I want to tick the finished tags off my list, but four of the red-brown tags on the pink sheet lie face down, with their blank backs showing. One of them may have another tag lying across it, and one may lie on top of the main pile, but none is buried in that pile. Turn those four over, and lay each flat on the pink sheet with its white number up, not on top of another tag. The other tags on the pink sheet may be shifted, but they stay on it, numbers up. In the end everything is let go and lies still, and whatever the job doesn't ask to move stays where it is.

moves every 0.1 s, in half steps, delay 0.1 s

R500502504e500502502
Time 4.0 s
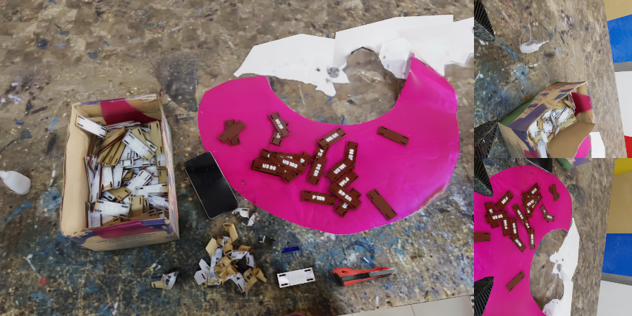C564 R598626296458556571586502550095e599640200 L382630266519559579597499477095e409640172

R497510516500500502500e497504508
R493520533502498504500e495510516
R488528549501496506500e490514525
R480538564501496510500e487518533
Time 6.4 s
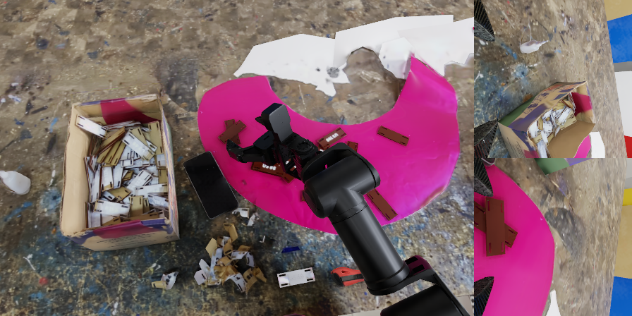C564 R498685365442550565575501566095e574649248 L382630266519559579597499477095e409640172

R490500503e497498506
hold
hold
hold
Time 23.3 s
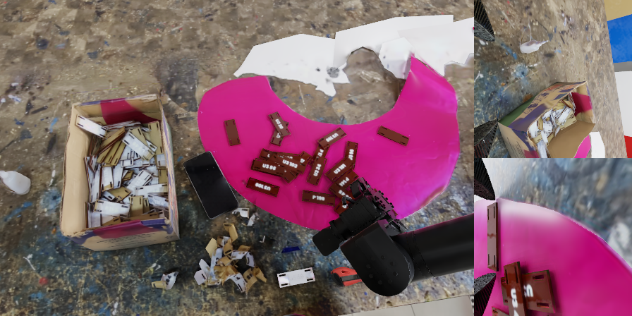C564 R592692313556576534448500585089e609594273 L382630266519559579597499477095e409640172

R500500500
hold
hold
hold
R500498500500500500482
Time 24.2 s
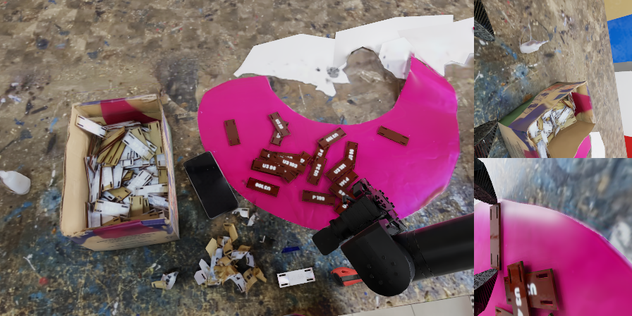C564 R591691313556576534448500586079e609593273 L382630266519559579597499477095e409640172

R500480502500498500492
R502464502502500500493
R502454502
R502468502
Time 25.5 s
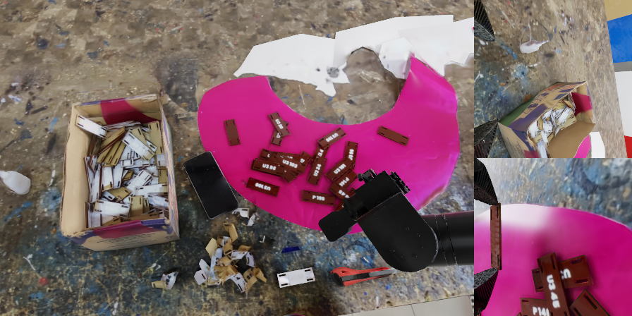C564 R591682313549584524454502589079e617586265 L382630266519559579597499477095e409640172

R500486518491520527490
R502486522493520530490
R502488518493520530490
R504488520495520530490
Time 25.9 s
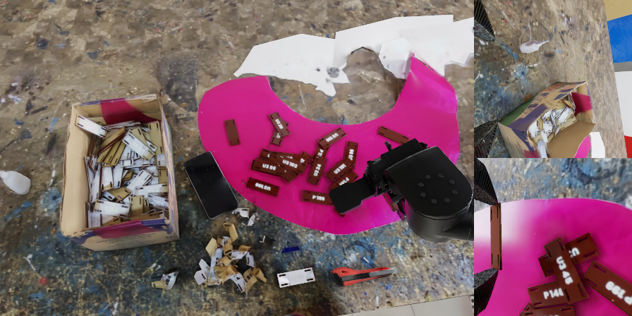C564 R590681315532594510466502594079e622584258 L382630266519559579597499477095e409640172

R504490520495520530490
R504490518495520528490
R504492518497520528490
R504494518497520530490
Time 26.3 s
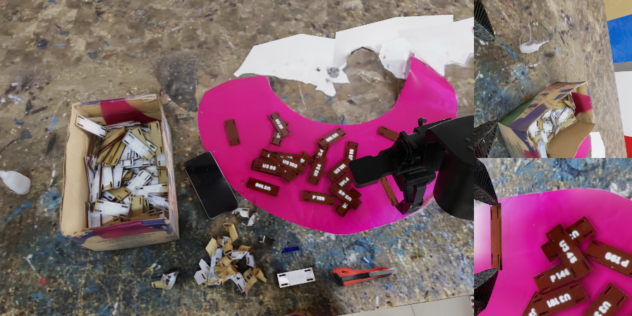C564 R589680317512599502479501598079e625583252 L382630266519559579597499477095e409640172

R507494517497520530490
R507494517499520530490
R505494514499520530490
R507496515499520528490
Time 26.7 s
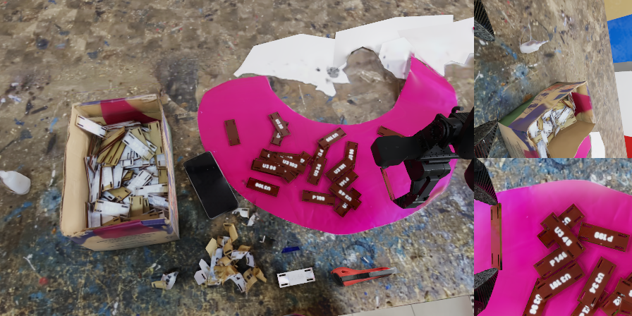C564 R588679319489599499492500600079e627582247 L382630266519559579597499477095e409640172

R507500515499520528490
R507502513501520530490
R509502513501520530490
R509502511501520528490
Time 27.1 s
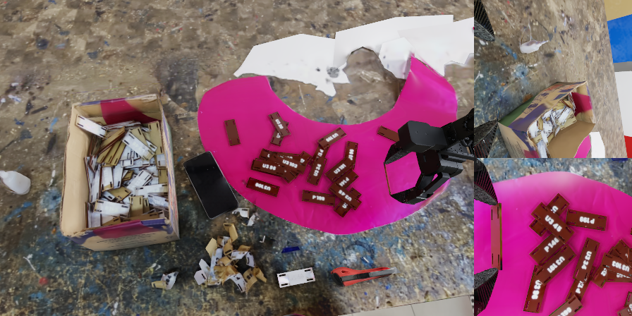C564 R588678322466594502505500600079e629583244 L382630266519559579597499477095e409640172

R507504509501520528490
R507506507503520528490
R509508509505522529490
R509508507505520529490
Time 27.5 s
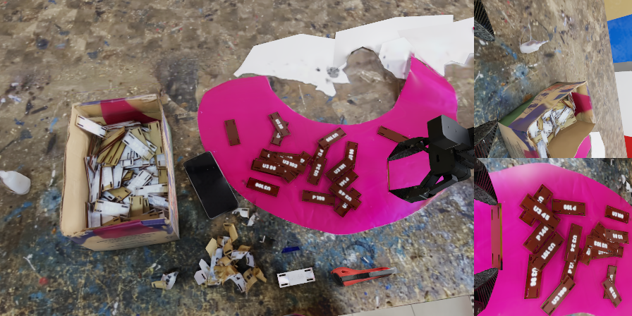C564 R587677325445582512520499598079e629584241 L382630266519559579597499477095e409640172

R510510505506520527490
R509512507506520527490
R508512505506518527490
R508514505508518527490
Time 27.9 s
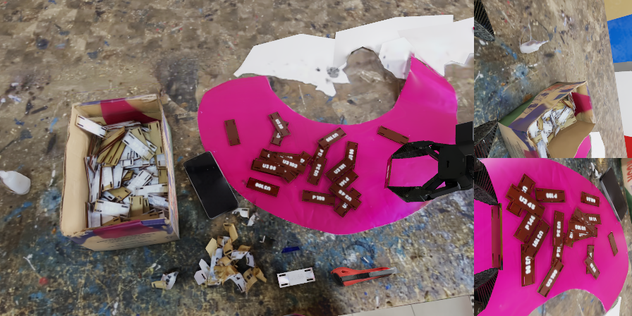C564 R587677327432569524532499595079e630585240 L382630266519559579597499477095e409640172

R504516504508518527490
R506522503508518525490
R504522502510518525490
R502532498506514521490
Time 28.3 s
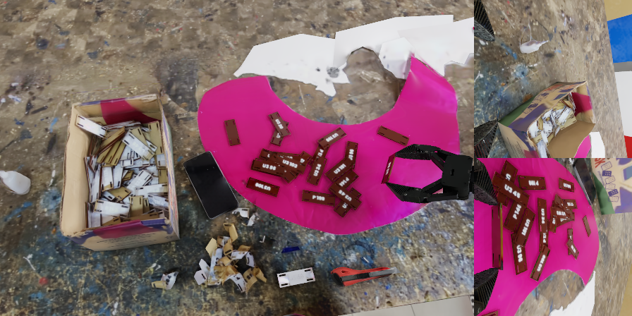C564 R587676330423551539545499589079e628589243 L382630266519559579597499477095e409640172

R500540496503510514490
R498542496501504506490
R499544492
R499530494
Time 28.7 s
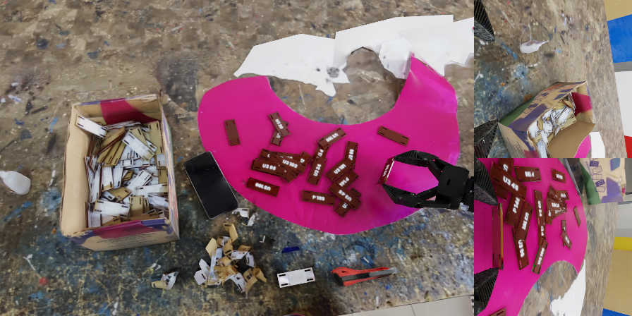C564 R588682331422542546550499586079e625595248 L382630266519559579597499477095e409640172

R498520496
R500514500
R498512498498500500517
R498506498498500500517
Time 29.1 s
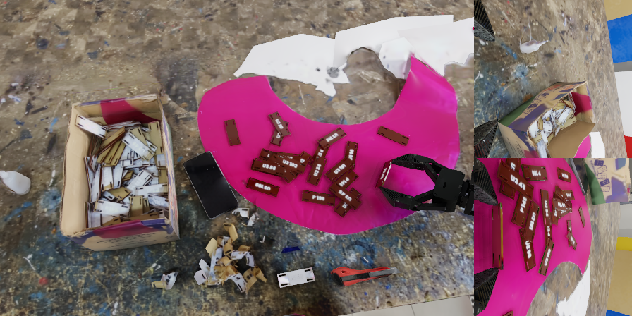C564 R588685331422542546550500586080e624597250 L382630266519559579597499477095e409640172

R498504500500500500514
R498502500500500500507
hold
hold
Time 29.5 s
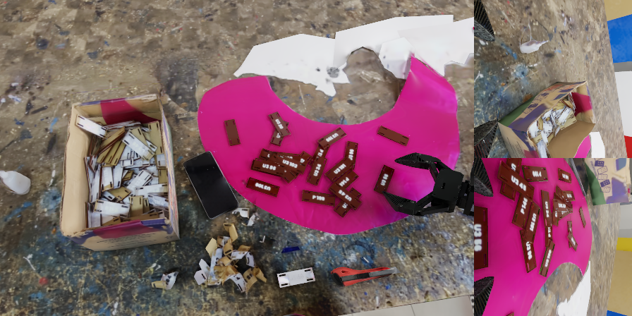C564 R588685330422542545550500587095e624597250 L382630266519559579597499477095e409640172

hold
hold
R500482500
R500464500
R493458511502510500500
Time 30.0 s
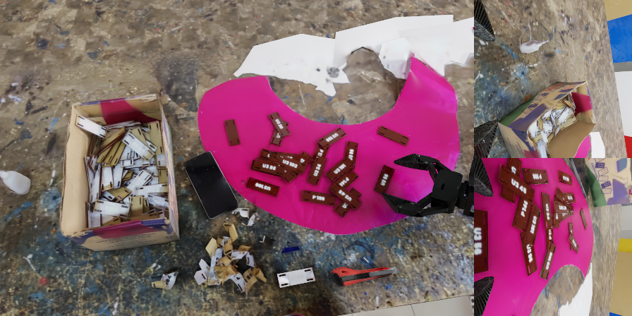C564 R587685329421543544550501587095e625596249 L382630266519559579597499477095e409640172

R478464520502520500500
R458458520500526500500
R450450524500532498500
R443442527500532498500
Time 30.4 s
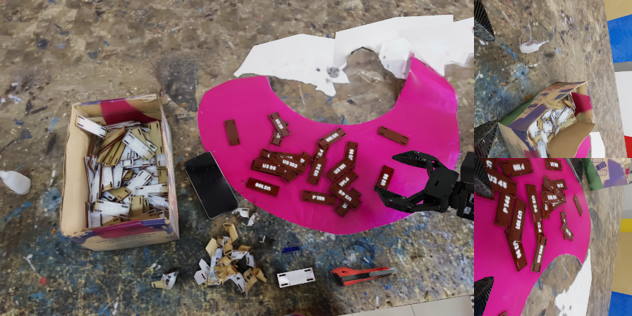C564 R582680332431546555563501578095e629589240 L382630266519559579597499477095e409640172

R442442525500532498500
R442444523498532496500
R440448519494530495500
R438446522490528495500
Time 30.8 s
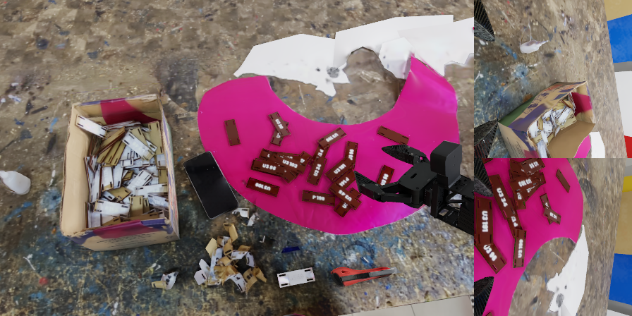C564 R571672337449551569581500559095e631585231 L382630266519559579597499477095e409640172

R436448522489526493500
R434446524487522493500
R430448524485520493500
R431446526483516490500
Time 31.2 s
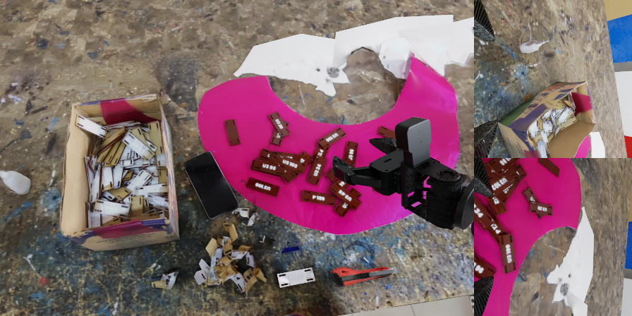C564 R561664341468563571592501540095e630584236 L382630266519559579597499477095e409640172

R428448524479510490500
R439452527481506492500
R451460528484504495500
R476476518494502497500
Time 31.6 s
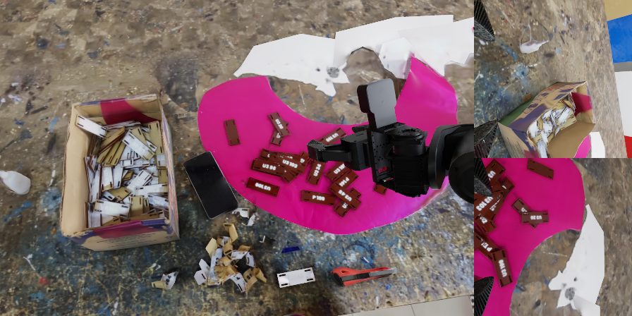C564 R550657343479576562595501532095e626581251 L382630266519559579597499477095e409640172

R489486511
hold
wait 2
R499496508e497498506
R498492526500506502500e490498517
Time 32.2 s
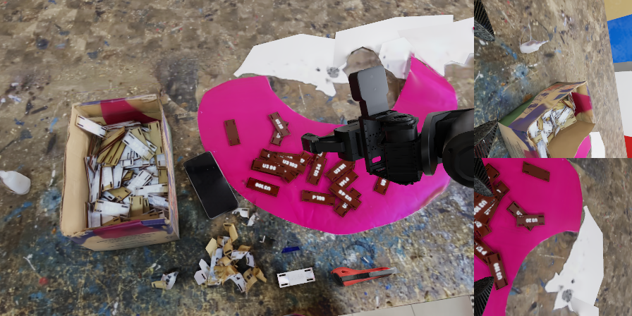C564 R548655346480576561595500531095e623580257 L382630266519559579597499477095e409640172

R493486552501514506500e481500532
R485480575503520508500e472504548
R480480591501526512500e461508559
R469476604501530516500e450512568
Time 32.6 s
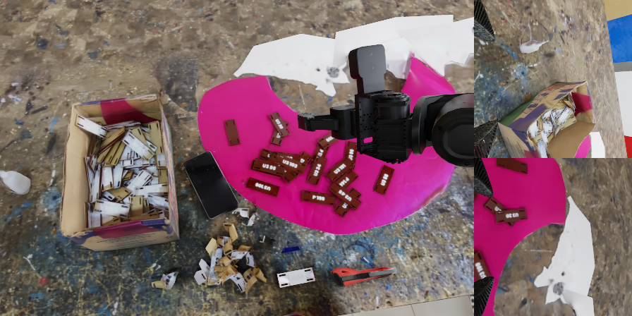C564 R547651357483575564598505520095e619580263 L382630266519559579597499477095e409640172

R462478609498536520500e439516573
R452484606496540526500e427522576
R447494600489544529500e417530573
R440510587483548533500e405538570
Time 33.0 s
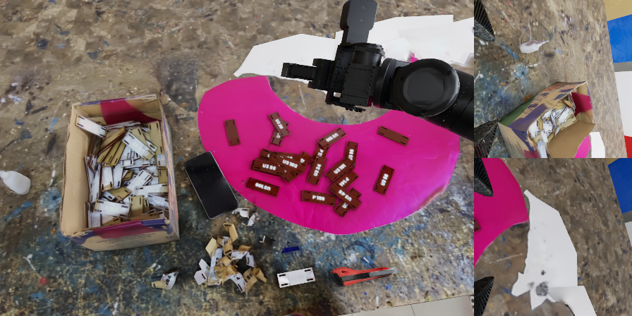C564 R540646380490574567597521491095e606584277 L382630266519559579597499477095e409640172

R431528570479550536500e398546563
R426552543470550537500e393550553
R422574515460552539500e390554542
R417590486454550538500e389554530
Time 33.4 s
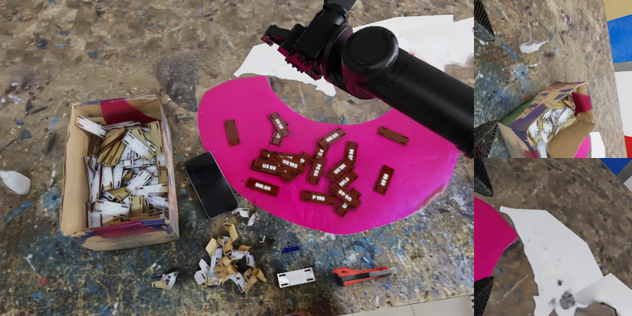C564 R528652392493583555578539451095e587592289 L382630266519559579597499477095e409640172

R409604460450548538500e392554518
R407612435445544535500e395552509
R407610417443538531500e401548501
R410600406445534527500e412542494
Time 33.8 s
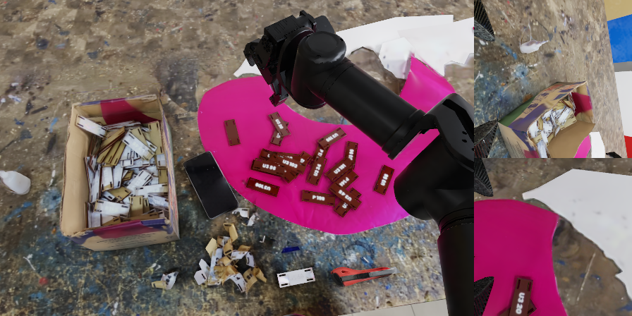C564 R512671384484595526545530416095e566601292 L382630266519559579597499477095e409640172

R417586402450530524500e427536489
R430568411458524518500e441528489
R446550429469516513500e457520490
R468530455481508506500e472512493
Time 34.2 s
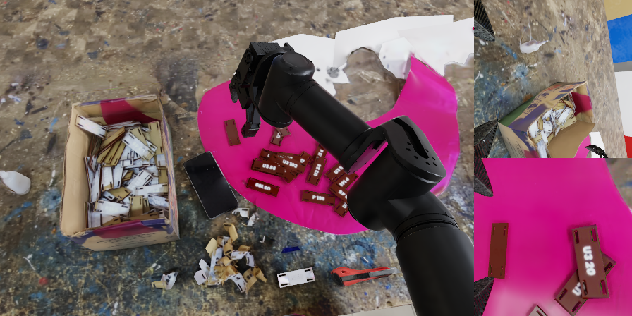C564 R497686366472596499523506403095e552608291 L382630266519559579597499477095e409640172

R488514481492502503500e486504497
R497504494
hold
hold
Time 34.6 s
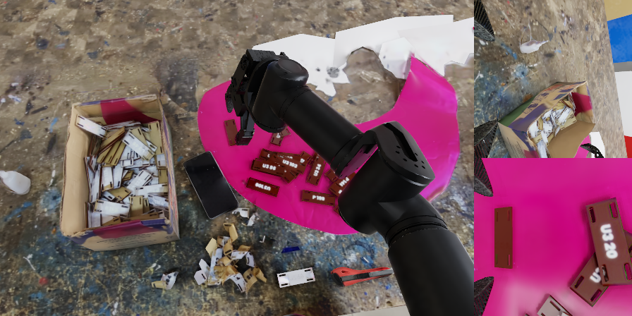C564 R494689362470595494521501402095e550609290 L382630266519559579597499477095e409640172

hold
R500504498498500500493
R500506498498500500493
R496504500500500500494
R496504500
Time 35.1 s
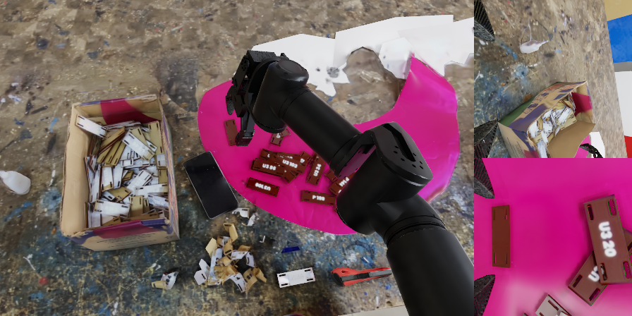C564 R494690362470595493521500402090e549609290 L382630266519559579597499477095e409640172

R496504500e491512493
R496506500e489512493
R489508493
R496508496
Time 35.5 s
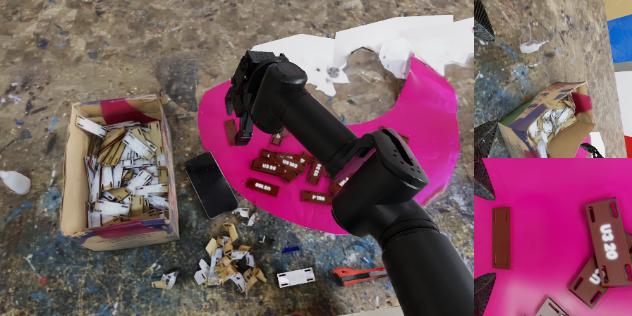C564 R494690362470595494521500402088e548610289 L382630266519559579597499477095e409640172

R498508498
R496508500
R496508500
R498504500
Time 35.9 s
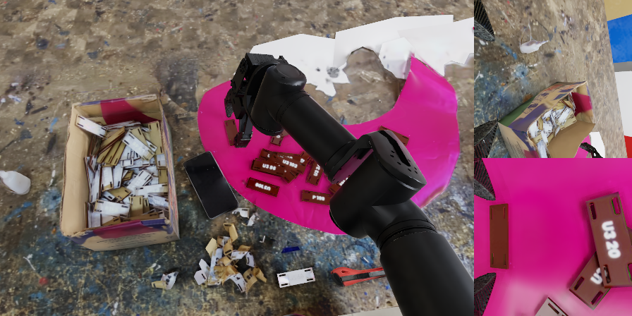C564 R494692362470595493521500402088e547611289 L382630266519559579597499477095e409640172

R498504500
R498504500
R500506500
R500508500
R500508500
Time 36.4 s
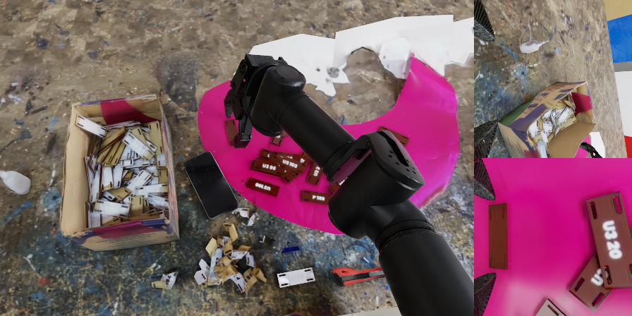C564 R493692362470595494521500402088e547611289 L382630266519559579597499477095e409640172

R498508500
R498506500
R498506500
R498508500
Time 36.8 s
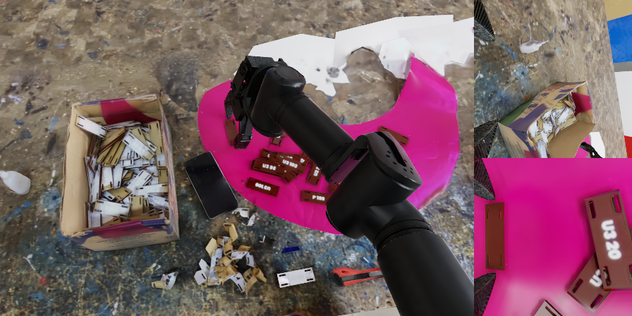C564 R494693362470595493521500402089e546611289 L382630266519559579597499477095e409640172

R500500500
hold
hold
R504504500
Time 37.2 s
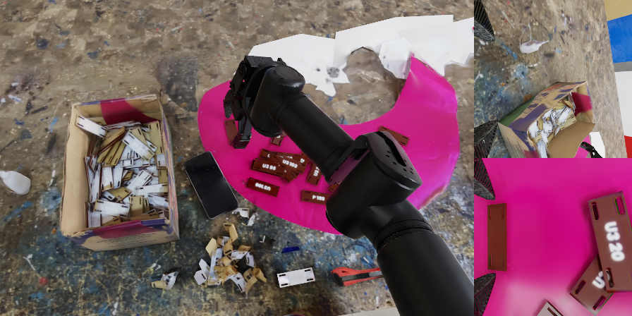C564 R493693362469595494521500402089e546611289 L382630266519559579597499477095e409640172

R502498500500500500482
R500492500500500500482
R500494500499514510492
R500500504496528518500
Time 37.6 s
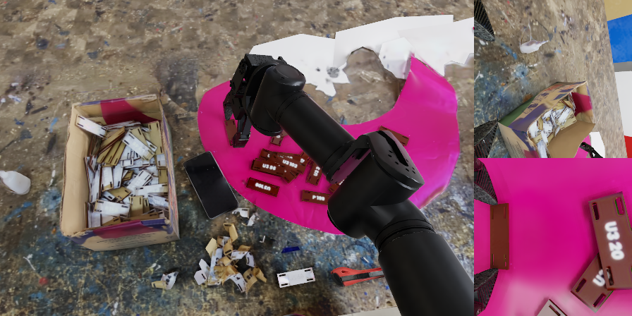C564 R493692362468595494519500402079e548611289 L382630266519559579597499477095e409640172

R504504500496532522500
R502504502500532522500
R502506500500530524500
R502506498500530524500e528566456
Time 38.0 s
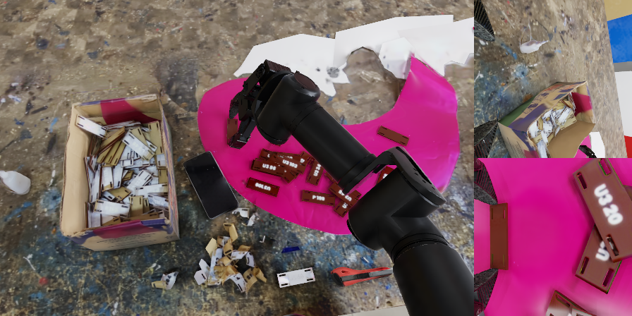C564 R492691363453588502497501400080e557619285 L382630266519559579597499477095e409640172

R502506498502532522500e519570447
R491508493502534526500
R493506493503518528504
R501506492505504531500
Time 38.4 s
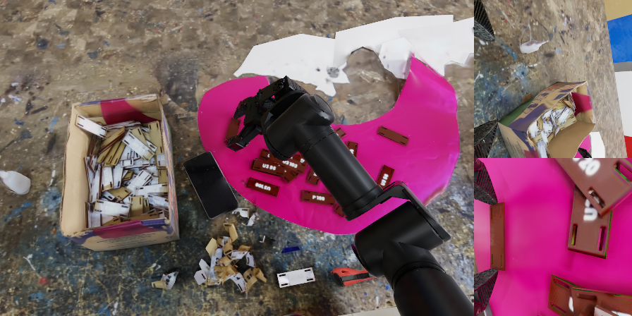C564 R492691364440579516476501403080e562631277 L382630266519559579597499477095e409640172

R510508499504502518491e505528470
R508510499500502504490e493516485
R496506496498502502490
R498508496498500500493
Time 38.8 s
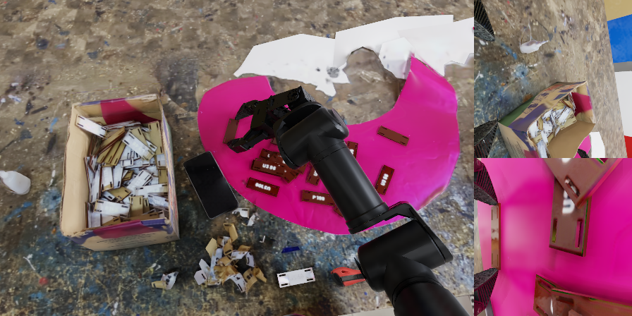C564 R492690364433571518475501403079e564636272 L382630266519559579597499477095e409640172

R498508496498500500493
R498508496498500500493
R498476496
R498444496
R500450504
R501476508
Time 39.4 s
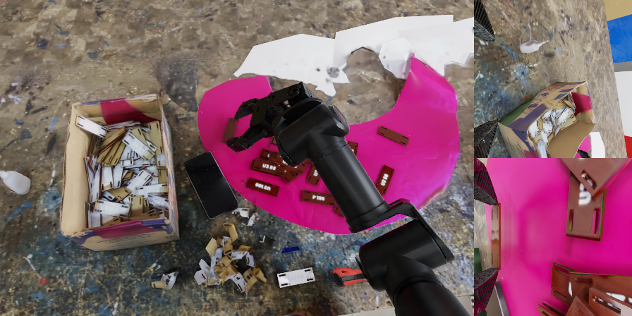C564 R492685362432572517475499403079e564635272 L382630266519559579597499477095e409640172

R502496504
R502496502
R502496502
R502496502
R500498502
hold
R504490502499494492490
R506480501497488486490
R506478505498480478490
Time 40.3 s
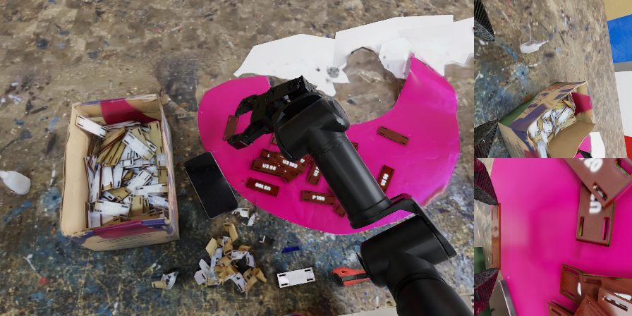C564 R493683362435574515478499403078e564633275 L382630266519559579597499477095e409640172

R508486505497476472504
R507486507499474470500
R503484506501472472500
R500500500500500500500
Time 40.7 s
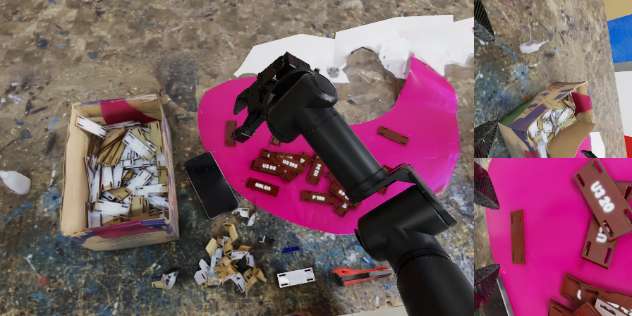C564 R495681362449586502495499400071e561624282 L382630266519559579597499477095e409640172

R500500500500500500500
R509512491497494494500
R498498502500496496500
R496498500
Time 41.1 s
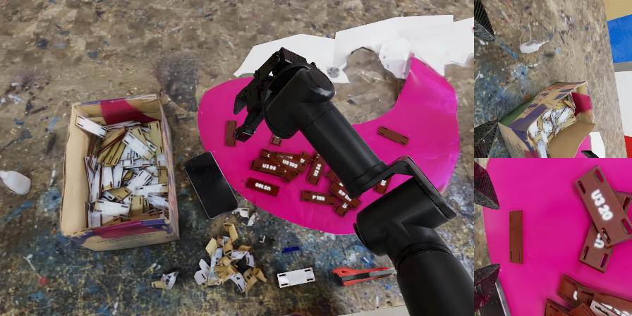C564 R495681362451587501497499400071e560621284 L382630266519559579597499477095e409640172

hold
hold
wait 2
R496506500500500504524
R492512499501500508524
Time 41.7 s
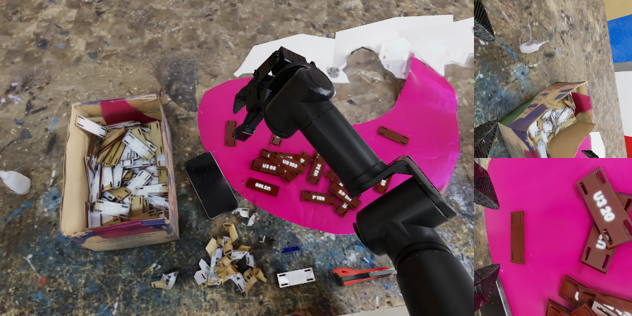C564 R495681362450587501498499400075e560622284 L382630266519559579597499477095e409640172

R494516499501500510519
R498510498499500506509
R502510500499502506500
R500508502501502506500
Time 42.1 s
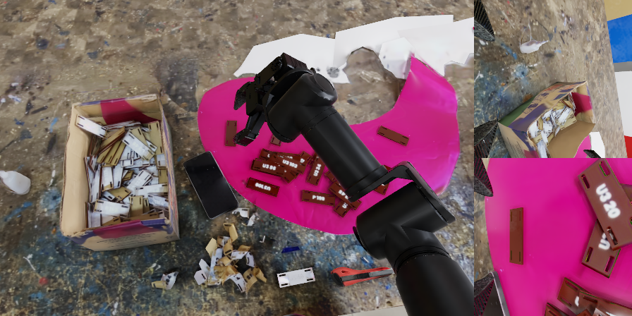C564 R493683362446584501498500400095e561623283 L382630266519559579597499477095e409640172

R502512502499502506500
R500510502499502506500
R498510502499502506500
R496508500501500506500
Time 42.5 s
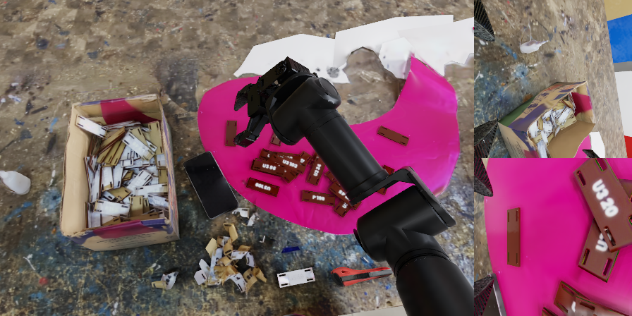C564 R493685362442581501497500400095e561625282 L382630266519559579597499477095e409640172

R498508500501500506500
R498506500
R502506502500502504500
R502504502
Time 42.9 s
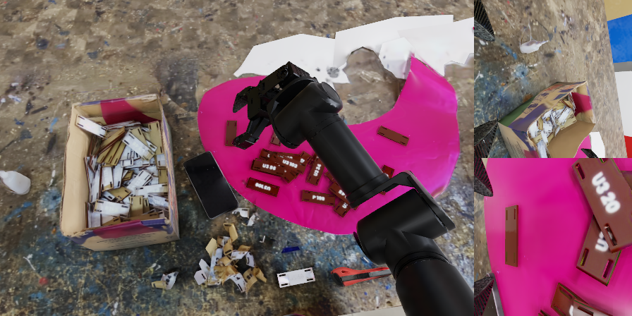C564 R492686362439580502498500400095e562626281 L382630266519559579597499477095e409640172

R502506500
R500506502500502504500
R498506502
R500506500500500504500
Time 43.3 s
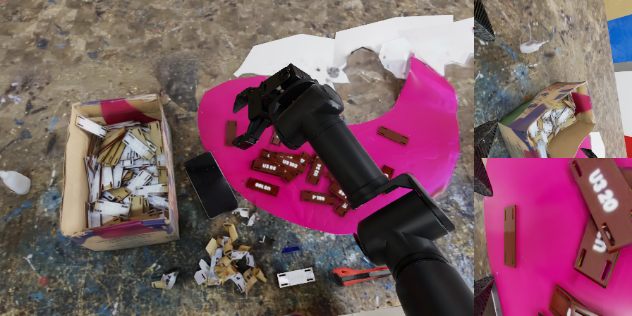C564 R492687362438578502497500400095e562626281 L382630266519559579597499477095e409640172

R496504500
R498506502500502504500
R498504502
R498504500502500504500
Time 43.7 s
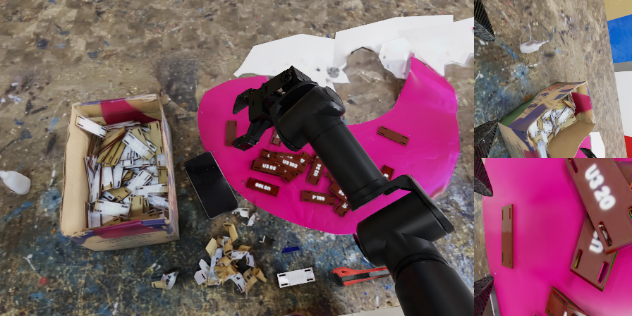C564 R492688362436577502497500400095e561627280 L382630266519559579597499477095e409640172

R496504502e493510493
R500504500e490508495
R496500498
hold
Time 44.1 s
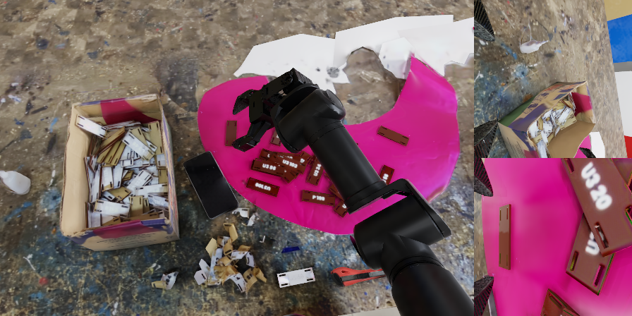C564 R491688362435576503497501400095e561628280 L382630266519559579597499477095e409640172

hold
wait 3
R500504500500502502493
R500506500500502502493
R500506500500500500494
